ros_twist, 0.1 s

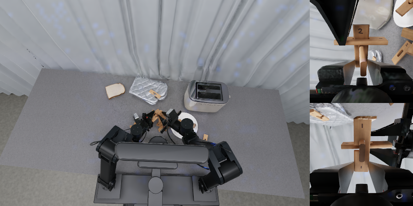R 363 -14 204, 62 74 -25, -74 66 13, 27. L 383 30 161, 83 -51 -21, -29 -9 -95, 27. Camera 73 25 1054, 39 0 -92, 3 -100 1

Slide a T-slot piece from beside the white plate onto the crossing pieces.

right_twist: {linear: {x: 0.017, y: 0.017, z: -0.011}, angular: {x: 0.00, y: 0.00, z: 0.00}}
right_gripper: {position: 0.015}
left_twist: {linear: {x: 0.002, y: 0.001, z: 0.003}, angular: {x: 0.00, y: 0.00, z: 0.00}}
left_gripper: {position: 0.015}
